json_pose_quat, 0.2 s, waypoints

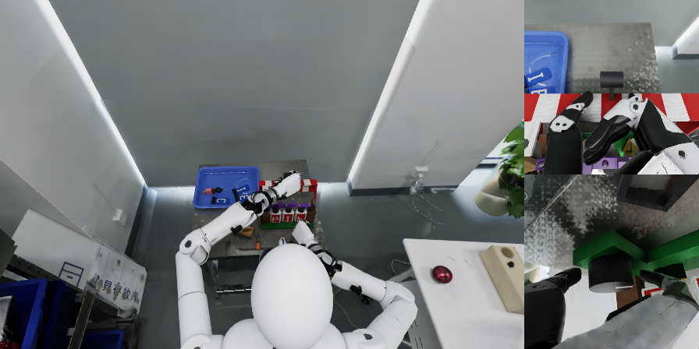R 475 -149 32, 56 -36 -74, 62 78 9, 59, tips -5 93 216, -4 170 206, -15 117 145, -33 120 143, -51 125 142. L 639 -65 209, 61 -2 -80, 1 -100 3, 44, tips 86 93 178, 88 166 183, 74 120 126, 90 121 117, 107 125 111. Camera -59 52 1117, 62 -1 -78, -1 -100 0
{"right": {"position": [0.475, -0.149, 0.032], "rotation": [0.351, 0.322, 0.876, -0.077], "gripper": 0.059, "thumb": [-0.005, 0.093, 0.216], "index": [-0.004, 0.170, 0.206], "middle": [-0.015, 0.117, 0.145], "ring": [-0.033, 0.120, 0.143], "little": [-0.051, 0.125, 0.142]}, "left": {"position": [0.639, -0.065, 0.209], "rotation": [0.014, 0.948, 0.008, 0.319], "gripper": 0.044, "thumb": [0.086, 0.093, 0.178], "index": [0.088, 0.166, 0.183], "middle": [0.074, 0.120, 0.126], "ring": [0.090, 0.121, 0.117], "little": [0.107, 0.125, 0.111]}}

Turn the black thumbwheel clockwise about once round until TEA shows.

{"right": {"position": [0.478, -0.164, 0.031], "rotation": [0.361, 0.209, 0.908, -0.045], "gripper": 0.066, "index": [-0.004, 0.169, 0.206]}, "left": {"gripper": 0.050, "index": [0.088, 0.165, 0.183]}}
